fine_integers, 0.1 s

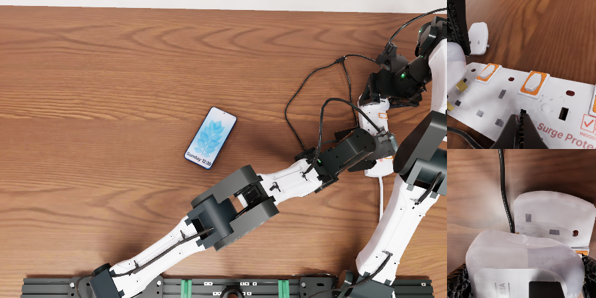R 442 -354 68, -3 26 -97, -2 -97 -26, 68. L 362 -342 36, 52 -73 -45, -85 -39 -36, 0. Camera 29 37 898, 33 -2 -94, 1 -100 2
44180,-35359,6821,-28784,203,458,6849,36192,-34234,3612,19086,-15520,14694,0

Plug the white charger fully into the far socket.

45013,-35758,7105,-28739,23,110,2787,36145,-33252,777,19602,-15875,14130,0
